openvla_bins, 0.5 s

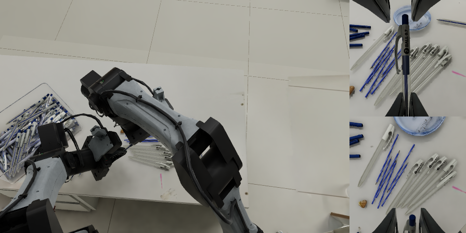R -83 39 784, 22 33 92, 53 75 -40, 23. L -148 97 797, 72 -12 69, 52 75 -41, 7. Camera 839, 0 -46 -89

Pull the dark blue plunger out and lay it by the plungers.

128 128 128 128 128 128 57 128 128 128 128 128 128 0
